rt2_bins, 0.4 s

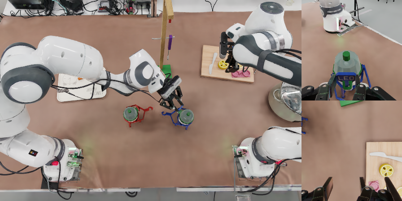R 384 -355 267, 0 1 -100, 99 -15 0, 50. L 206 -111 167, -51 -61 -61, -76 65 -1, 35. Camera -92 24 1045, 36 1 -93, 0 -100 -1

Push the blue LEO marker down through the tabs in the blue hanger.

0 128 128 128 128 128 128 105 128 128 128 128 128 128 254
